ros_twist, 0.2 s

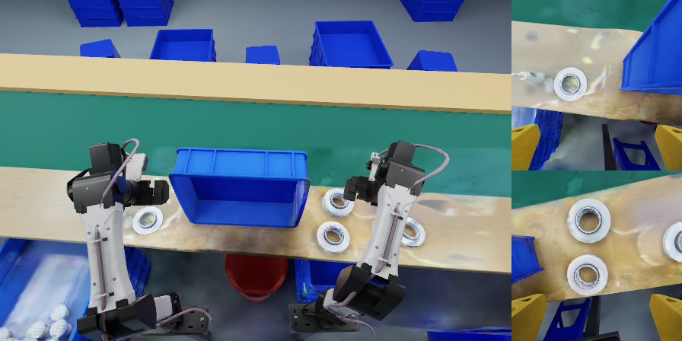R 276 -346 257, 33 -4 -94, -26 -97 -4, 83. L 278 281 304, 48 1 -88, 2 -100 0, 94. Camera -116 -24 974, 57 -1 -82, -2 -100 -1

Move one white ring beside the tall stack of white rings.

right_twist: {linear: {x: -0.002, y: -0.114, z: -0.088}, angular: {x: 0.14, y: 0.25, z: -0.39}}
right_gripper: {position: 0.082}
left_twist: {linear: {x: 0.000, y: 0.000, z: 0.000}, angular: {x: 0.00, y: 0.00, z: 0.00}}
left_gripper: {position: 0.094}
